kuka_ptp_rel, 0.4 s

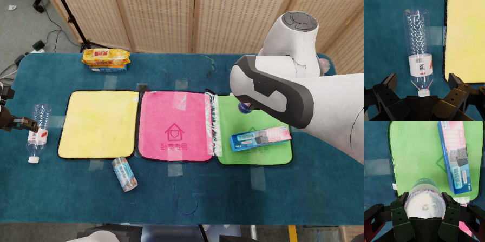R joints -7 6 13 -131 -1 136 51, 522 -195 168, -1 1 -100, -100 -1 1, 53. L joints 29 2 12 -145 -5 149 -4, 360 553 123, 5 0 -100, 5 -100 1, 85. Camera 154 0 849, 36 4 -93, 9 -100 0

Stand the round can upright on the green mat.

R: PTP_REL {A1 0.50, A2 4.80, A3 -0.67, A4 -0.86, A5 -1.74, A6 5.51, A7 1.22}
R: GRIP(12.4)
